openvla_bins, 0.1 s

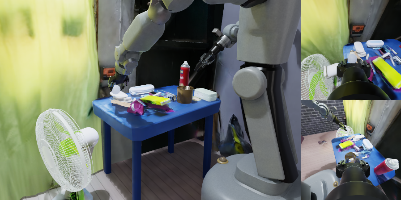R 270 -176 1389, -68 73 4, -27 -30 92, 35. L -177 -51 1230, -29 47 83, 91 -13 39, 49. Camera 448, 1 -95 -31

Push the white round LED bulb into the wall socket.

128 128 128 128 128 128 91 130 117 129 131 128 129 20
